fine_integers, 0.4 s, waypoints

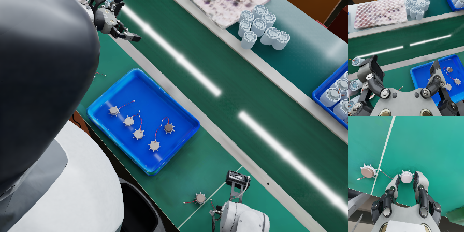R 306 -270 16, 15 9 -98, 50 -87 0, 38. L 457 350 244, 80 -21 -57, -24 -97 1, 121. Camera 141 -187 967, 25 27 -93, 73 -68 0
30632,-26963,1634,-29776,-7969,-2617,3802,45696,34951,24354,26579,-3226,13911,12060

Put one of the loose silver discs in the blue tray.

31164,-22729,5187,-29617,-8389,-2696,0,45721,34946,24388,26579,-3226,13911,12060
